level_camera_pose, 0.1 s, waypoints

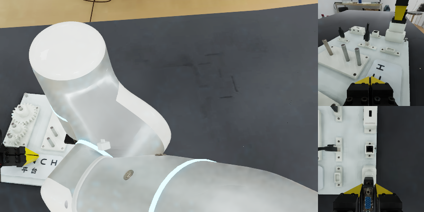R -121 672 281, 0 100 0, 99 0 -10, 17. L -309 735 311, 72 66 22, 29 0 -96, 0. Camera 762, 0 85 53, 100 0 0
R470668320500600500599500490017 L423684328572566522529500404000

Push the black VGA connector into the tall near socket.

R470667320500600499599500490031 L423684327572566522529500404000
